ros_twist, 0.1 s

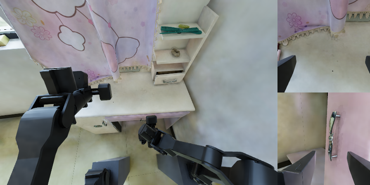R 240 -31 -24, 59 9 -80, 81 1 59, 40. L 352 238 284, 78 2 -63, 2 -100 -1, 86. Camera 95 50 640, 53 -3 -85, -7 -100 0

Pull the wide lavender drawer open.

right_twist: {linear: {x: 0.000, y: -0.008, z: -0.005}, angular: {x: -0.05, y: 0.00, z: 0.04}}
right_gripper: {position: 0.040}
left_twist: {linear: {x: 0.000, y: 0.000, z: 0.000}, angular: {x: 0.00, y: 0.00, z: 0.00}}
left_gripper: {position: 0.086}
